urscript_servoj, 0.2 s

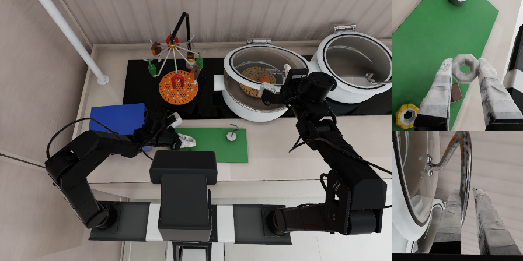R joints 6 85 -64 -11 -1 -91, 437 -291 300, 95 8 -29, 29 3 96, 16. L joints -39 106 -42 -28 -33 -2, 264 8 98, 13 -85 -51, -81 -39 44, 27. Camera 9 -31 844, 37 2 -93, 3 -100 -1
servoj([0.1057, 1.4838, -1.1184, -0.1993, -0.0224, -1.5837]) # right
rq_move(214) # right
servoj([-0.6789, 1.8454, -0.7381, -0.4957, -0.5821, -0.0401]) # left
rq_move(186) # left

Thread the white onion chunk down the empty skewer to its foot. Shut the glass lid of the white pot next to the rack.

servoj([0.1154, 1.4458, -0.9026, -0.3851, -0.0323, -1.5824]) # right
rq_move(217) # right
servoj([-0.6920, 1.8150, -0.7389, -0.4960, -0.6152, -0.2191]) # left
rq_move(216) # left
